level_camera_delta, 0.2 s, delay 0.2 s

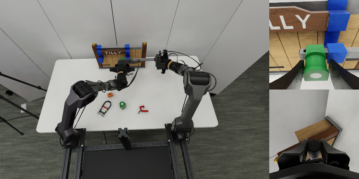R 157 786 664, -51 44 74, 1 86 -51, 26. L -86 788 628, -2 33 94, 100 1 2, 42. Camera 936, 0 88 47, 100 0 0

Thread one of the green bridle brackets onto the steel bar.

R489501501500500500497 L501500499500502500509
